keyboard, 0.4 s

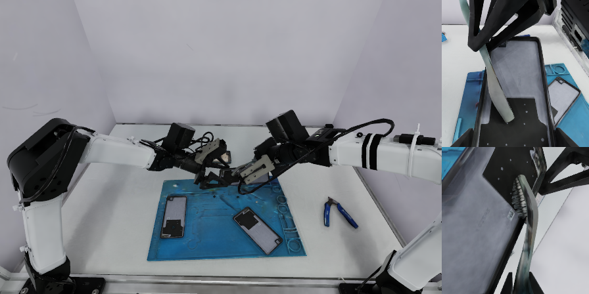R 119 483 496, -40 73 56, -53 -68 50, 14. L 19 516 464, 91 40 -7, -7 -3 -100, 73. Camera 656, 1 65 76, 100 -1 0

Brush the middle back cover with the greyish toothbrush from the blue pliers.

R> d7 r16 s1 i1 e1 x14 L> x11
